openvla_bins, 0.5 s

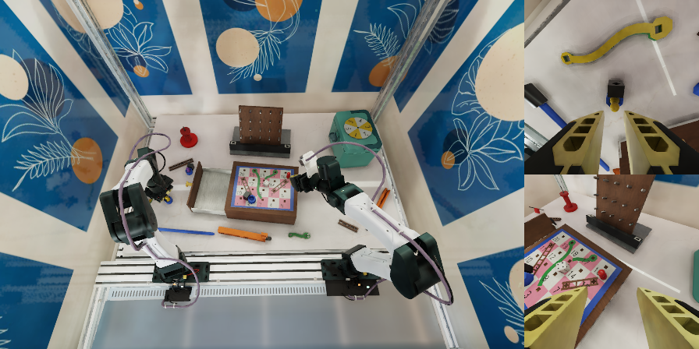R 144 -2 928, -43 -26 86, 84 -45 29, 60. L -396 83 1009, -7 46 88, 52 -74 43, 24. Camera 973, -1 -50 -87

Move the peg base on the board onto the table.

82 144 104 109 128 88 130 128 128 128 128 128 128 66
